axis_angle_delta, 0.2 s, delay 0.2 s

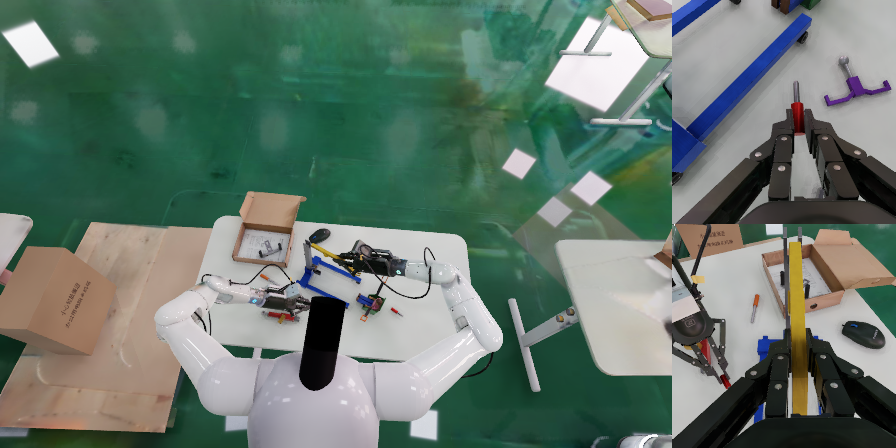R 487 -40 267, 34 80 -50, 92 -40 -1, 12. L 376 60 56, 12 -74 -66, -97 -22 7, 11. Camera -116 -36 1495, 52 0 -85, 3 -100 1

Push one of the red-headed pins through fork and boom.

right position: 0.0 0.0 0.0; rotation: 0.86 -0.11 0.50 0.1; gripper: 0.0
left position: 2.8 2.3 10.4; rotation: -0.40 0.56 0.73 25.6; gripper: 0.0
